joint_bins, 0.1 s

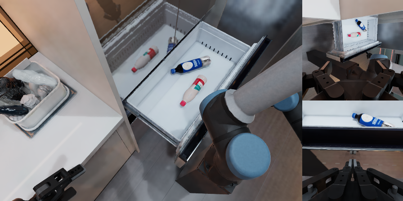R joints -306 -61 143 -143 -55 -136, 82 -607 218, 71 0 -71, 1 -100 0, 1. L joints -203 -115 137 -134 -136 -30, 301 74 580, -4 -76 -65, -3 -65 76, 85. Camera 146 -20 1057, 28 -33 -90, -78 -62 -2

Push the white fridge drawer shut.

131 128 129 124 130 131 0 128 128 128 128 128 128 255
